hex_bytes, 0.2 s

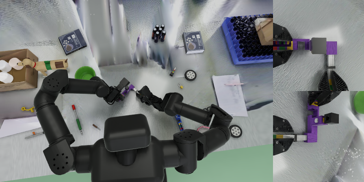R 12 1192 354, -53 70 48, 67 0 74, 14. L -115 1193 327, 17 97 20, 74 1 -67, 20. Camera 1224, -1 96 30, 100 1 0

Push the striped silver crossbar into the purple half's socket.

85580285381680D7F9FFF800800800800800800FFF
